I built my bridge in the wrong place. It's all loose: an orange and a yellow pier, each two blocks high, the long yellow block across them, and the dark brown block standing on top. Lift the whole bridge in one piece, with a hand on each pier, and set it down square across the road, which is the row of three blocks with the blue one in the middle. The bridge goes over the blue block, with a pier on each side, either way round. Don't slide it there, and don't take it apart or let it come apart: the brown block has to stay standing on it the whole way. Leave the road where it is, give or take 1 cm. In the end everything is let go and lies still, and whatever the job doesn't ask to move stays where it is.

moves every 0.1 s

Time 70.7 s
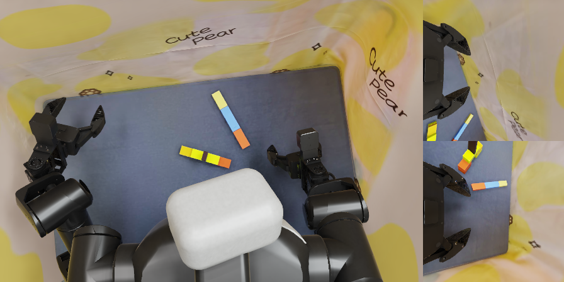C585 R556792277487585551598502522093e575735171 L414753303518557581598500479093e430745185

R498500499500499500500 L503502498500502501500
R496501498500497500500 L506504497499504501500
R493501498500495500500 L510508495498506502500
R491502496499495499500 L511509495498508502500
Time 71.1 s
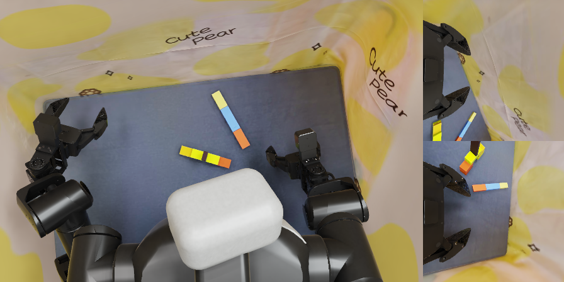C585 R555792277486585550597501526093e578734171 L417754302521558579596502473093e428744183

R490503496499495499500 L512510493498509502500
R493502498500495500500e514498503 L508508494499506502500e488492487
R494501498500495500500e516497504 L509509494498506502500e487491488
R496502497499496499500 L508509493498507503500
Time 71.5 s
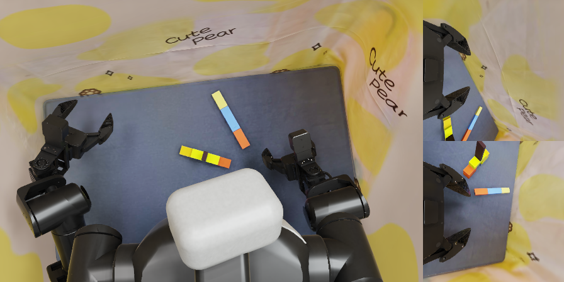C585 R551792276482586549595501532093e582734172 L421757300527560575593504463093e424741178

R493503496499495499500 L510509494498508503500
R492502497500494499500 L512510493498508503500
R493502497500495499500 L510509494498507502500
R492502497499495500500 L510510494498507502500
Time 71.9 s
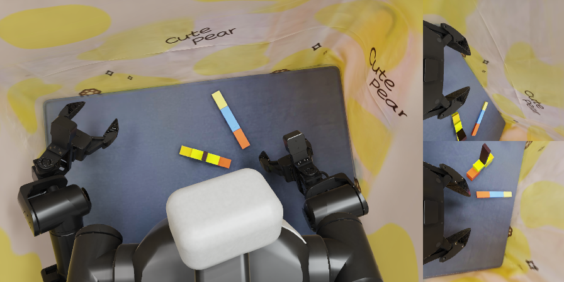C585 R548793274480586547592500539093e586733173 L425760298533563571588506453093e421738176

R492502497499495500500 L511510494498508502500e486490493
R492502497500495499500 L513510493498508502500e485489493
R491502496500494499500e515498508 L510510493498508503500
R492502497499495499500e515498509 L510509494498507503500
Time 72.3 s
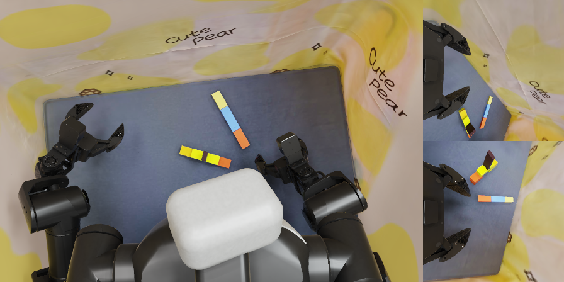C585 R545794273477586545589500545093e590733176 L429764295538565566582508444093e416735173

R494502499499495499500 L510509494498507503500
R493502499500495500500 L512509494499508502500
R492502497500494500500 L512510493498508502500
R491502496499494499500 L511511493498508502500
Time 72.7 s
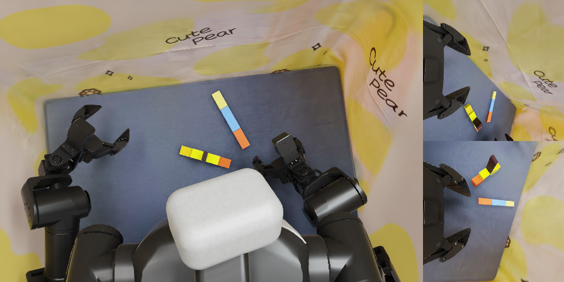C585 R542794272475587542586500552093e594732179 L434767293542568560576510436093e412733173

R492502497499495499500 L511508494498508502500
R492501498500495500500 L510509493498507503500
R493502497500495500500 L511509494499508503500
R491502496500495500500 L512510493498508502500
